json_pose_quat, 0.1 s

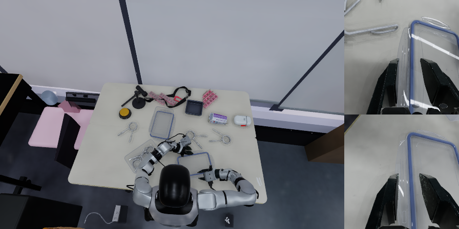R 158 -140 33, 1 81 -59, 93 22 31, 27. L 298 -88 36, 4 -81 -59, -91 -28 32, 28. Camera -98 10 1175, 49 3 -87, 6 -100 1
{"right": {"position": [0.158, -0.140, 0.033], "rotation": [0.252, -0.498, -0.738, -0.379], "gripper": 0.027}, "left": {"position": [0.298, -0.088, 0.036], "rotation": [0.373, 0.756, -0.472, 0.258], "gripper": 0.028}}

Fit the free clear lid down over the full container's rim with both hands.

{"right": {"position": [0.158, -0.140, 0.023], "rotation": [0.251, -0.497, -0.739, -0.381], "gripper": 0.028}, "left": {"position": [0.297, -0.087, 0.024], "rotation": [0.376, 0.756, -0.470, 0.256], "gripper": 0.029}}
